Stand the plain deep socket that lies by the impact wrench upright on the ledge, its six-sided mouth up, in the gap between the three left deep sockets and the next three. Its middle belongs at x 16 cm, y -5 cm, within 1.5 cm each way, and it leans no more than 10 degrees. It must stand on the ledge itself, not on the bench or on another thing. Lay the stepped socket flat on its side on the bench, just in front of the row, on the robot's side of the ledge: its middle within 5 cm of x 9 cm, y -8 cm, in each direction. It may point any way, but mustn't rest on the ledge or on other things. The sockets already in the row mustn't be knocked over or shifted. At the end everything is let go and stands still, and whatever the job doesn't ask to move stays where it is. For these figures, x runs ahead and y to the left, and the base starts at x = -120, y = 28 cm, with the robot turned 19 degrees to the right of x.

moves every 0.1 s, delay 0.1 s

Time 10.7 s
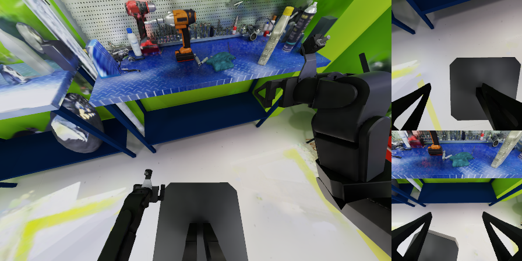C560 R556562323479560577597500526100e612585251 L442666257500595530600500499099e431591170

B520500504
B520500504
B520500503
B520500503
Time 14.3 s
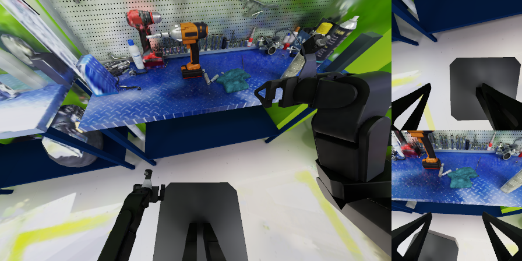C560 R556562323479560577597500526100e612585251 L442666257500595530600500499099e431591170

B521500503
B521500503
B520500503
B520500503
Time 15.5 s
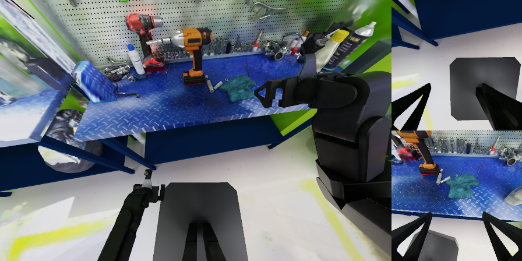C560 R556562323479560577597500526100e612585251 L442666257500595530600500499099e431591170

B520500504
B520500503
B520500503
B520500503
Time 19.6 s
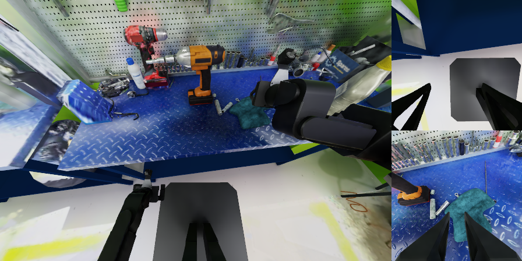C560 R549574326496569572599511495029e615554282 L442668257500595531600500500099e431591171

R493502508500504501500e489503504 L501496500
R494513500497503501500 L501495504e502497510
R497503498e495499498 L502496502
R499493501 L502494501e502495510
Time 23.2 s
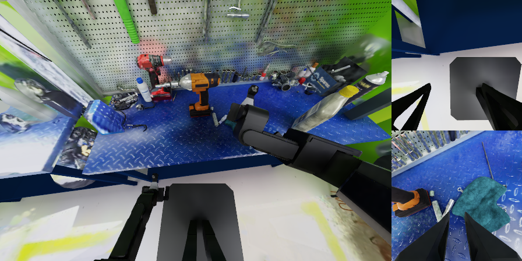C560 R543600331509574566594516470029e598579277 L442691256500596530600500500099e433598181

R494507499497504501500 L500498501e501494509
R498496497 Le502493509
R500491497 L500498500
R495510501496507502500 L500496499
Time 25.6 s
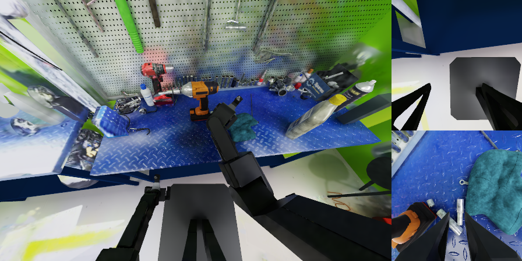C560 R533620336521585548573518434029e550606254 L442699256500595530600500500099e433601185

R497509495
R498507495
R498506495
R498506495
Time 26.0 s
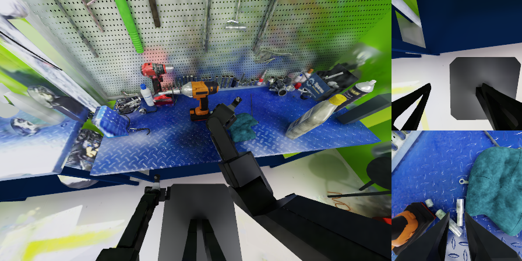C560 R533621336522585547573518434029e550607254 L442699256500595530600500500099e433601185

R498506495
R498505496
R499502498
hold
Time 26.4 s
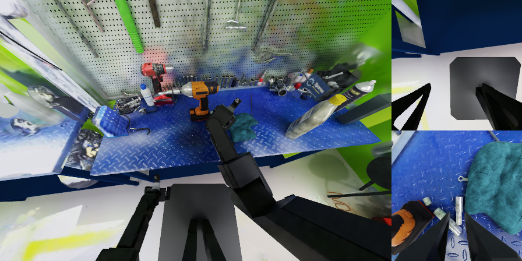C560 R532622335521586546573517434029e549607253 L442699256500595530600500500099e433601185

hold
R502508502
R504515505
R507518505
R507516506
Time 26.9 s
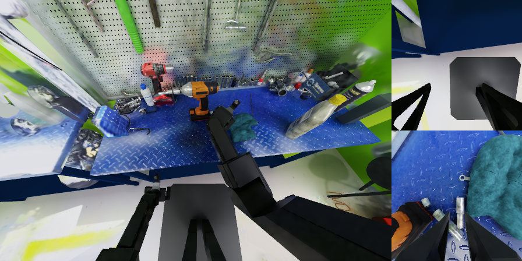C560 R532627336520586546573519434029e550607253 L442699256500595530600500500099e433601185

R507513506e510498507
R507511506e512497508
R508505506500499497500
R508505503499500497500
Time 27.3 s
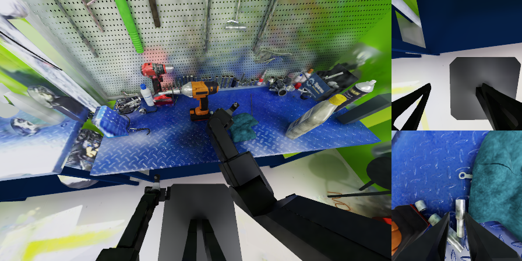C560 R532630337519587546571520433030e550607254 L442699256500595530600500500099e433601185

R500500500500500500500
R500500500500500500500
hold
hold
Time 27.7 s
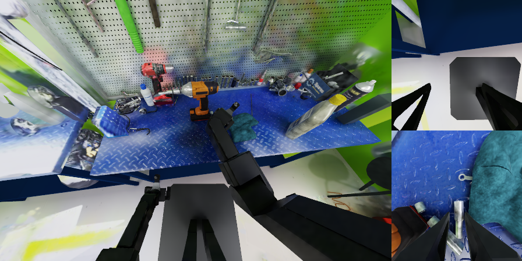C560 R533630338520586546571520433030e551607254 L442699256500595530600500500099e433601185

hold
hold
R502501501
R503502501
R502502501500500500495
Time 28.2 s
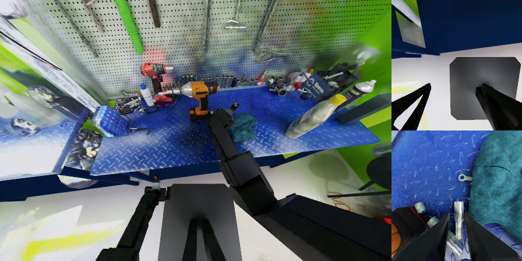C560 R533630338520586547571520433030e551607254 L442699256500595530600500500099e433601185

R502501500499500500495e505499503
R502501499499500500490e506499503
R501500501500499499490
R500500502500499499490
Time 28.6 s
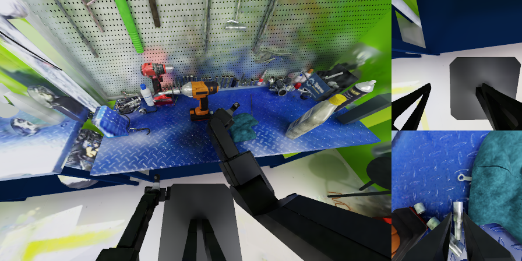C560 R533630338520586546571520432016e551606254 L442699256500595530600500500099e433601185

R500500501500499499492
R501500501500500499495
R501501500500500500495
R501487503500497500505
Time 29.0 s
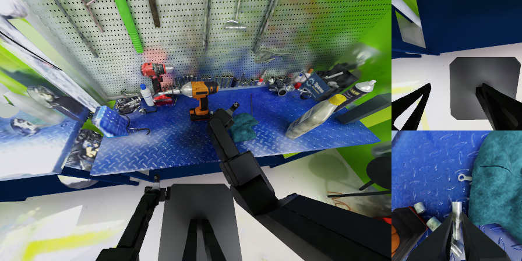C560 R533630338520586547571520433016e553606255 L442699256500595530600500500099e433601185

R502474504499495500500
R505471513503490498500
R504471523506485500500
R504477523505484501500
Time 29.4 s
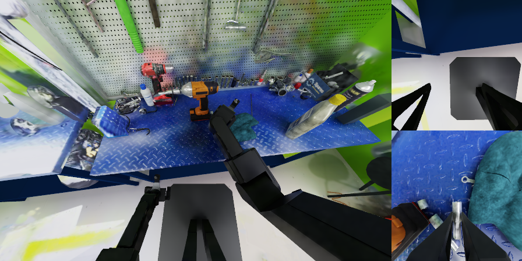C560 R533626340512588545581518444016e559605258 L442699256500595530600500500099e433601185

R506481521504483500500
R505482522504482500500
R506480523505483500500
R506481525505484500500e528485517
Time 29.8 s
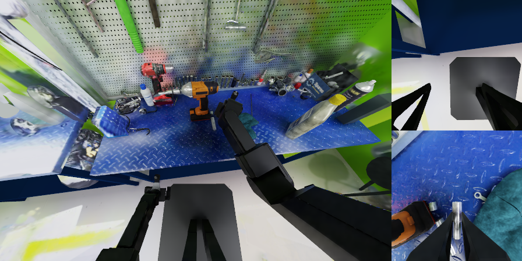C560 R534624347499589547593518468016e569601263 L442699256500595530600500500099e433601185

R505482526504484500500e526483519
R505486534504486498500
R500494538502489500500
R501497527501495500500
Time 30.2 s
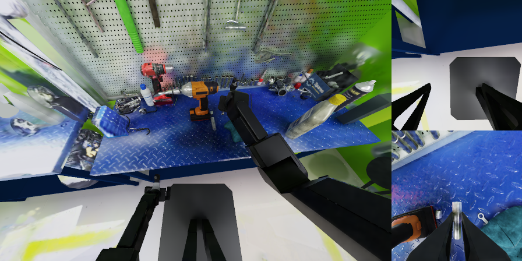C560 R534621358488587547598519490016e576596270 L442699256500595530600500500099e433601185

R501498527501498500500
R495500533502496501500
R496500541501497500500
R493500538501498501500
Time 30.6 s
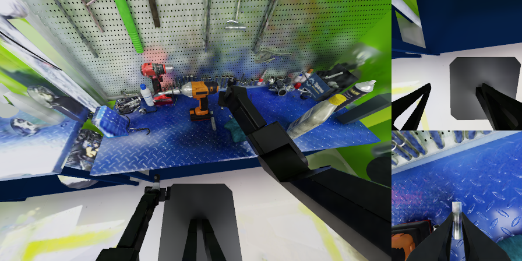C560 R535624370487587547598517496016e575590278 L442699256500595530600500500099e433601185

R491502530501498502500
R493505522
R495503519500499501500
R493496513
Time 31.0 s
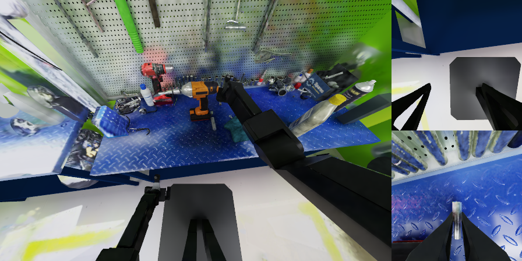C560 R534628379485588546598517499016e572585285 L442699256500595530600500500099e433601185

R493495511
R492498510502500502500
R492499509
R492497509
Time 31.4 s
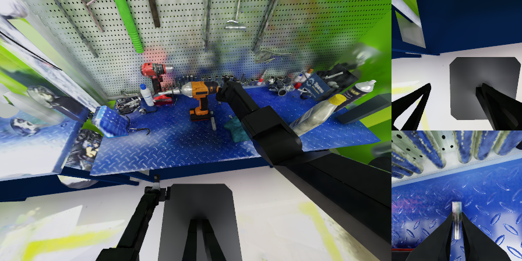C560 R534630381485588545599517499016e570583288 L442699256500595530600500500099e433601185

R492495509502499502500
R492497507
R493500504
R494502502
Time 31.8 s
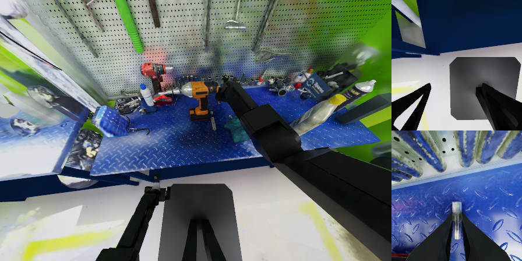C560 R533630383485587546598517500016e570582289 L442699256500595530600500500099e433601185

R494501501
R494499500
R494499500
R494499500
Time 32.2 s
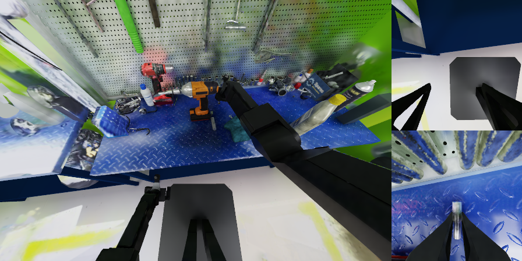C560 R533630384485587547598518500016e569582289 L442699256500595530600500500099e433601185

R494499500
R494499500
R495499500
R498499500
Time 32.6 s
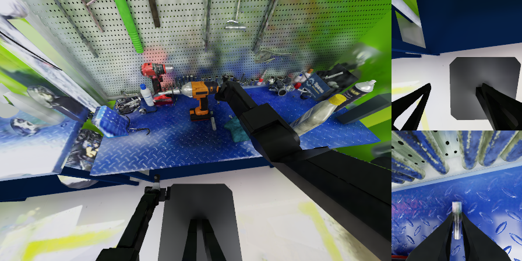C560 R532630384484587547598519500016e569582289 L442699256500595530600500500099e433601185

hold
hold
hold
R500499500501500500514
R500499500501500500511
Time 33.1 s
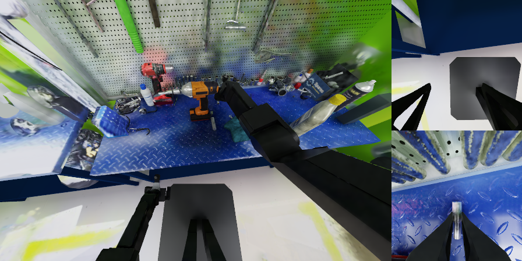C560 R532630384483587547598519500019e568582289 L442699256500595530600500500099e433601185

R500500499500500500507
hold
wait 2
R502489490499499500500
R504478480497498501500
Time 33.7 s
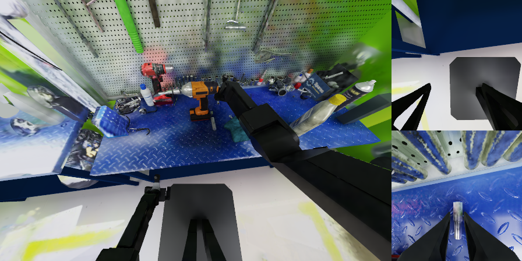C560 R530630381482588544598520500026e570583288 L442699256500595530600500500099e433601185

R502472475496495503500
R505471475494494504500
R502478487497496504500
R499483484496495504500
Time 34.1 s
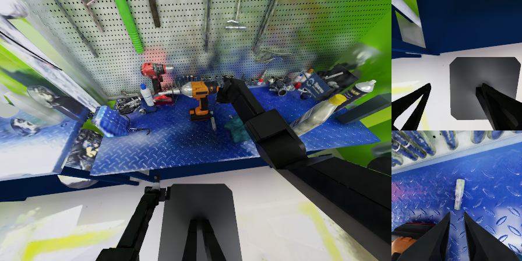C560 R531623371475591534597525504026e575586284 L442699256500595530600500500099e433601185

R498485473490493505500
R503486481494495503500
R502487482494495504500
R498488472490493506500e522492499
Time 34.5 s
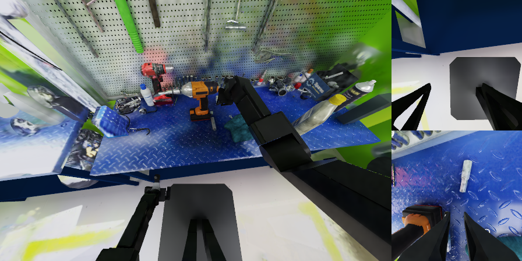C560 R529620360466593517594533508026e579587281 L442699256500595530600500500099e433601185

R501491481494495504500e524488501
R507497480494493499500
R498497475491493503500
R494496482495494503500
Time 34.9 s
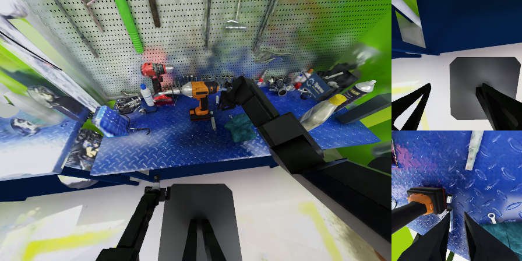C560 R528618350458591501590542511026e585585280 L442699256500595530600500500099e433601185

R497502484495495501500e515490503
R500504484494496501500e516488503
R503503489497496499500
R499498494498497500500
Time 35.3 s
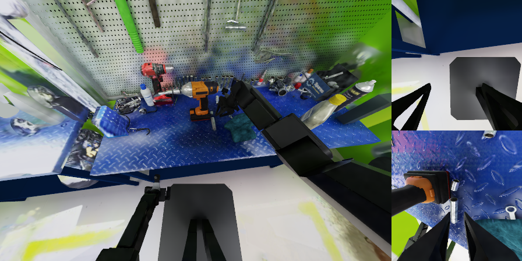C560 R527622342455589491588546511026e589583280 L442699256500595530600500500099e433601185

R496500497
R496502499e509486509
R496503499500498500500e511483511
R505503502501498496500
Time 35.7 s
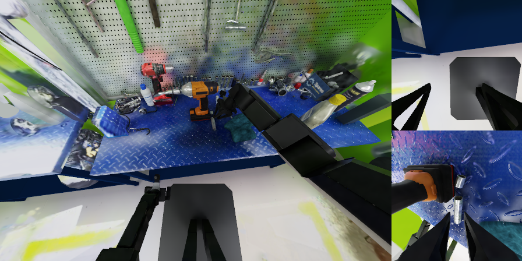C560 R524624339454588487587548512026e590582281 L442699256500595530600500500099e433601185

R504499506
R499502503e506486509
R499502502e508483511
R508499504501499497500
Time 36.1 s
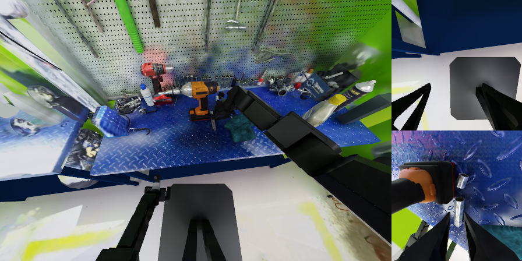C560 R522626338453587487587548513026e592579282 L442699256500595530600500500099e433601185

R508496507
R504497505
R503496505
R503496505
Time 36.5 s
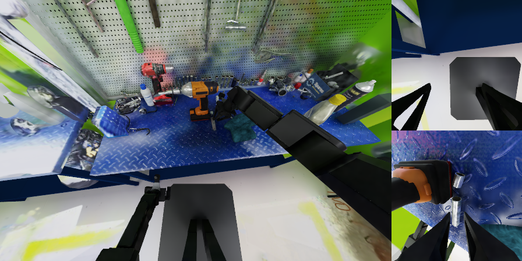C560 R523625339454588487587548512026e593577283 L442699256500595530600500500099e433601185

R503497504
R503499502
R502500501
hold
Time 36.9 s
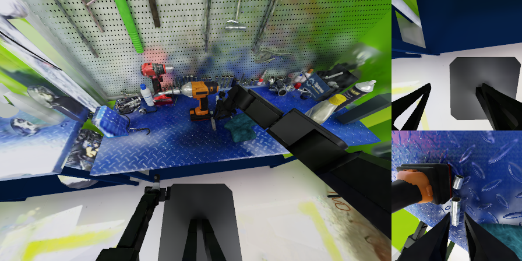C560 R524625340454588488587547513026e593577284 L442699256500595530600500500099e433601185

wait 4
R496505495500502501500
R493510489500504503500
R490513486499502503500
R490514485498501503500e502502496
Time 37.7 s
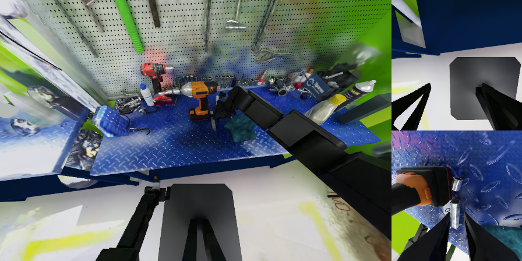C560 R523628338453588490587548510026e593577283 L442699256500595530600500500099e433601185

R490509493e501496503
R497509496
R500500500500500500500
R500500500500500500500
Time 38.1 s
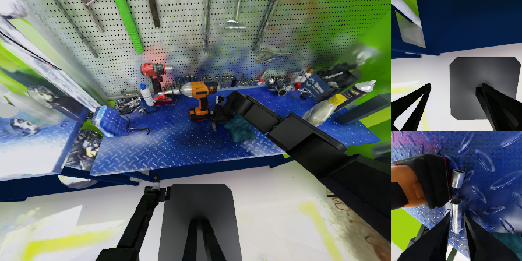C560 R521630337451586489586550508026e593578282 L442699256500595530600500500099e433601185

R499500502
R497501499
R498501499
R498501499
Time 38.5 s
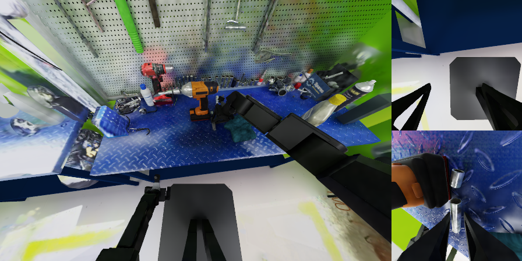C560 R521630337451586490586550508026e593578282 L442699256500595530600500500099e433601185

R497502499
R496502498
R498503499
R498503499e502495504
R498504499e502494505
R498506495
R500505497499500499494
R500504497499500500494
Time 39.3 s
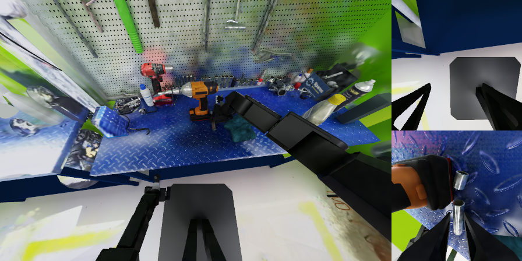C560 R520630337450586491586551509024e593577283 L442699256500595530600500500099e433601185

R500503497499500500488
R499502498499500500489
R499502498499500500490
R499502498499500500494
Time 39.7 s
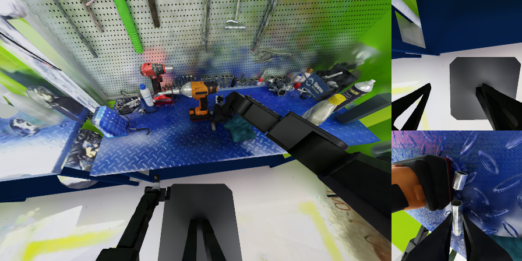C560 R520630337450586491586551509018e593577283 L442699256500595530600500500099e433601185

R500502498500500500494
R507490499500500500494
R513479500500499500504
R520477510509501498500
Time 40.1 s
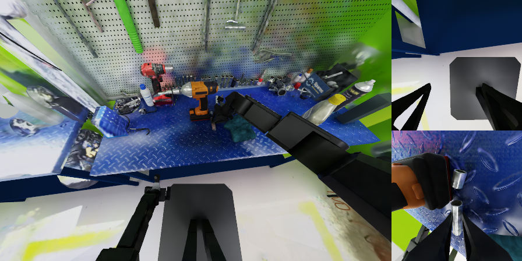C560 R522629336451586488586550508018e596576283 L442699256500595530600500500099e433601185

R520478520518503497500e522486496
R516478521521503497500e519489495
R515479520520502497500
R511482519519502497500
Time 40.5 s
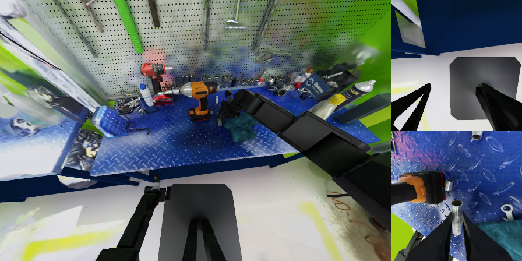C560 R530624344455588513589543514018e602573280 L442699256500595530600500500099e433601185

R509484519519502497500
R509485519519502497500
R511486518519503497500
R512485519519503498500
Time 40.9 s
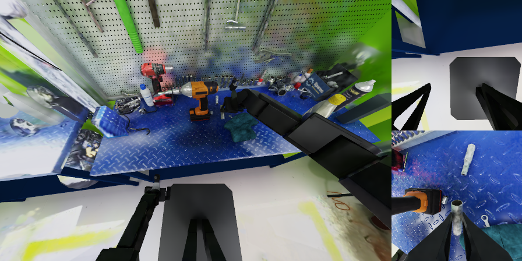C560 R534619353461584539592533521018e605572279 L442699256500595530600500500099e433601185

R511484519519503498500
R512485520519503497500
R511485519518503497500
R509486519518504498500
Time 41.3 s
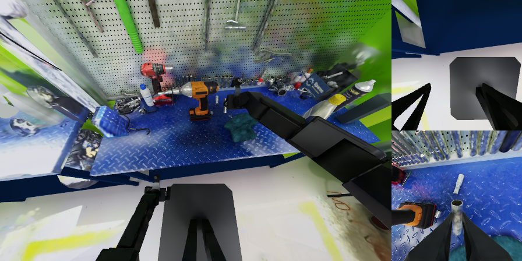C560 R539615362467572562594523524018e606574276 L442699256500595530600500500099e433601185

R507487520519504498500e496510493
R500491521518504499500
R494495521517505501500
R485495521517503501500
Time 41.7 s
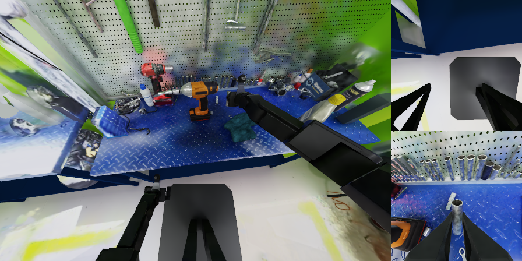C560 R541611370474552581596512523018e604577275 L442699256500595530600500500099e433601185

R485495521517504501500
R489496523518505500500
R488498522517504500500
R489500522516505500500
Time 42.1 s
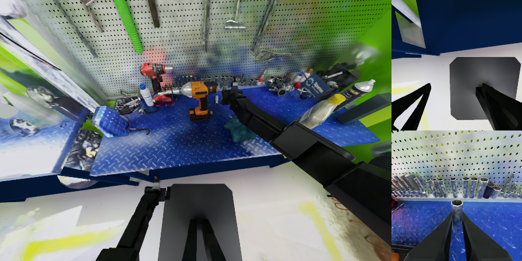C560 R535608379477528593597507522018e594582277 L442699256500595530600500500099e433601185

R490499522517505500500
R488497523516505500500
R488496524515505500500
R487492524511504500500
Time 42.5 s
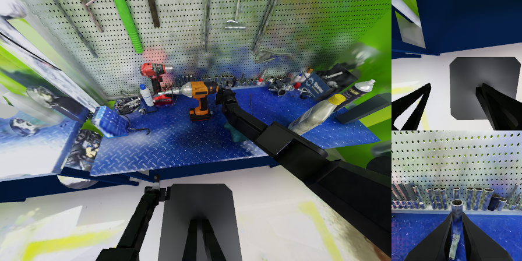C560 R530609386483504598598502517018e583585281 L442699256500595530600500500099e433601185

R487489523507503500500
R489488519506502500500
R495490512504501500500
R496491510
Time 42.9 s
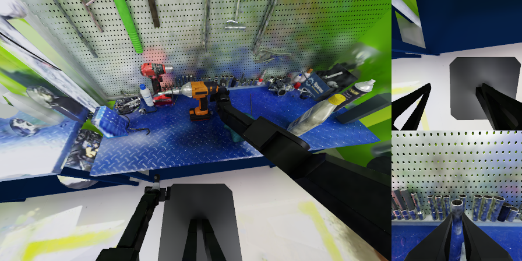C560 R525608392485498599599500515018e574584286 L442699256500595530600500500099e433601185

R496490511503501500500e489499504
R493488512503501501500e486498506
R491488510503501503500
R495489508503501501500
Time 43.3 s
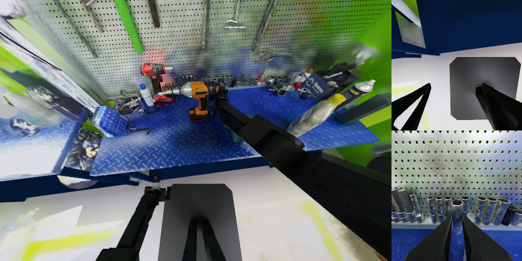C560 R523608394485496599599499515018e571584287 L442699256500595530600500500099e433601185

R499491509
R498491510
R496489511
R496488509
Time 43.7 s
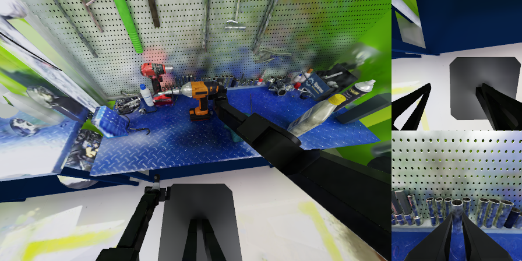C560 R523608396486496599599498514018e569583288 L442699256500595530600500500099e433601185

R498489506
R499491504
R499491504
R498490504
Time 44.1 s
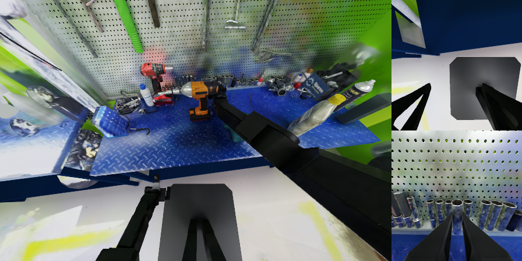C560 R523608397486495599599498514018e568582289 L442699256500595530600500500099e433601185

R498492503
R498494501
R499497500
hold
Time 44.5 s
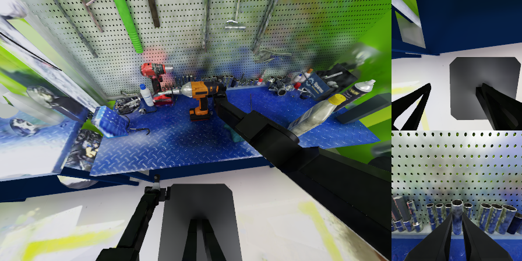C560 R522606398486494599599499514018e567582290 L442699256500595530600500500099e433601185

hold
R499502502
R499505503
R500508504
R502509504
R504508505
